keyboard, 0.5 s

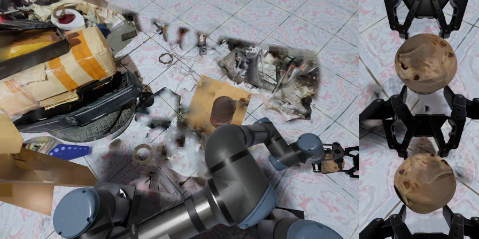R 699 952 143, -56 82 8, 14 -1 99, 70. L 605 950 156, 56 83 -8, -13 0 -99, 70. Camera 1002, -6 92 38, 100 7 0

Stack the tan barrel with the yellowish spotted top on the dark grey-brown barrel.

R> a3 r2 x1 L> d2 r3 s1
